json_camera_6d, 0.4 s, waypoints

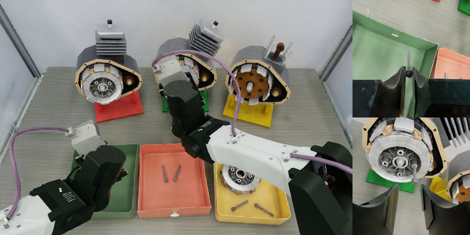R 29 -78 705, -3 -66 75, 90 -34 -27, 32. L -168 113 660, -13 -37 92, 92 -38 -3, 9. Camera 709, 0 -60 -80
{"right": {"position": [0.029, -0.078, 0.705], "rotation": [-0.433, -0.669, -0.604, 0.901, -0.344, -0.266], "gripper": 0.032}, "left": {"position": [-0.168, 0.113, 0.660], "rotation": [-0.360, -0.846, -0.392, 0.924, -0.380, -0.028], "gripper": 0.009}}

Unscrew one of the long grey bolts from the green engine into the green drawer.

{"right": {"position": [0.030, -0.078, 0.703], "rotation": [-0.429, -0.671, -0.605, 0.903, -0.339, -0.265], "gripper": 0.032}, "left": {"position": [-0.197, 0.144, 0.691], "rotation": [-0.133, -0.920, -0.368, 0.969, -0.199, 0.145], "gripper": 0.000}}
